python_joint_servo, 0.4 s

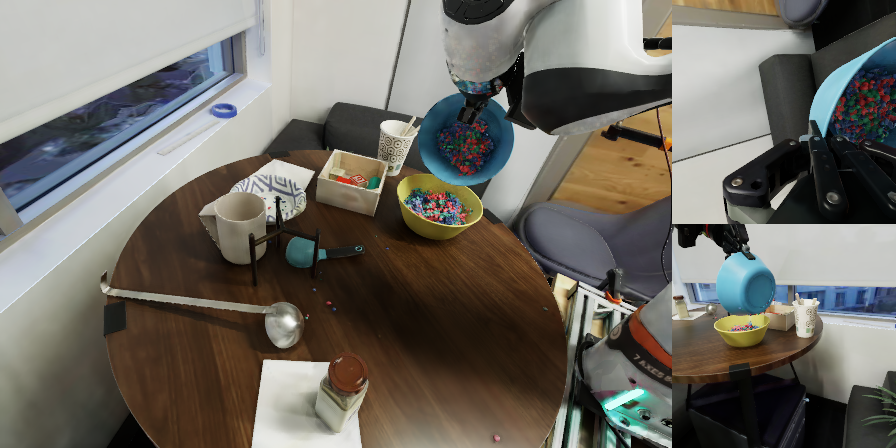R joints -8 -21 22 -137 -51 100 28, 427 -98 251, 3 -85 -53, -1 53 -85, 4. Camera 307 579 459, 37 -66 -65, -81 -58 12
arm.servo_j([-0.132, -0.366, 0.376, -2.393, -0.884, 1.742, 0.488])
arm.gripper.move(0.004)

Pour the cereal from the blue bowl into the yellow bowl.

arm.servo_j([-0.129, -0.205, 0.574, -2.372, -1.033, 1.496, 0.697])
arm.gripper.move(0.000)
